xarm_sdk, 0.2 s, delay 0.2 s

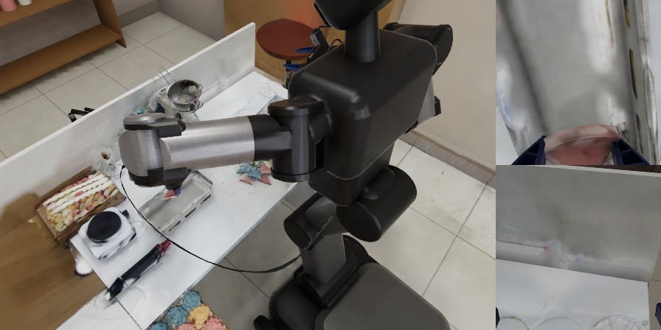R 431 -320 256, 92 26 -30, 28 -96 3, 102. L 344 348 115, -2 -2 -100, -100 8 1, 40. Camera -276 610 1011, 45 -44 -77, -70 -72 0
right.set_servo_cartesian([431.4, -319.6, 255.6, 174.1, -72.4, 21.9])
right.set_gripper_position(850)
left.set_servo_cartesian([343.8, 348.3, 115.0, 179.1, -1.0, -94.5])
left.set_gripper_position(333)

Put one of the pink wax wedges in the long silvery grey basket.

left.set_servo_cartesian([339.1, 389.0, 120.3, 179.6, -0.1, -86.0])
left.set_gripper_position(303)
